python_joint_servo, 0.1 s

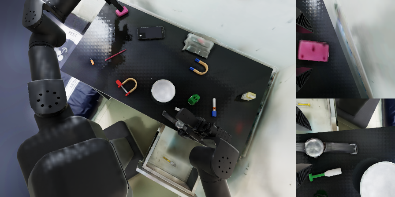R joints -77 -38 77 -117 -5 50 83, 393 -38 61, -13 26 -96, 90 44 -1, 61. L joints -68 79 -52 -59 46 69 -37, 429 725 62, 41 7 -91, 17 -98 1, 66. Camera 228 19 808, 11 19 -98, 87 -49 0
right.servo_j([-1.343, -0.669, 1.346, -2.045, -0.091, 0.865, 1.446])
right.gripper.move(0.061)
left.servo_j([-1.182, 1.382, -0.902, -1.035, 0.799, 1.202, -0.640])
left.gripper.move(0.066)

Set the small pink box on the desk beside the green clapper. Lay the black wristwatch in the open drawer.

right.servo_j([-1.330, -0.665, 1.352, -2.042, -0.084, 0.862, 1.431])
right.gripper.move(0.062)
left.servo_j([-1.164, 1.379, -0.911, -1.029, 0.796, 1.163, -0.649])
left.gripper.move(0.067)
